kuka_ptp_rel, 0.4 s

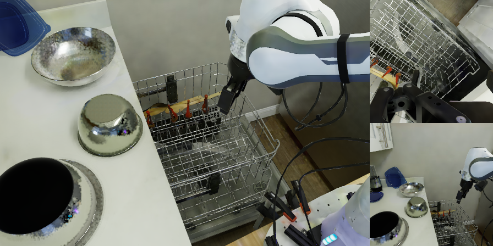R joints 18 -33 8 -150 8 125 -12, 181 -356 151, 7 -10 -99, 83 55 0, 88. Camera 521 89 759, -27 -56 -79, -90 43 0

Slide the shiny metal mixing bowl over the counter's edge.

PTP_REL {A1 2.78, A2 0.76, A3 2.23, A4 0.49, A5 2.10, A6 3.10, A7 1.18}
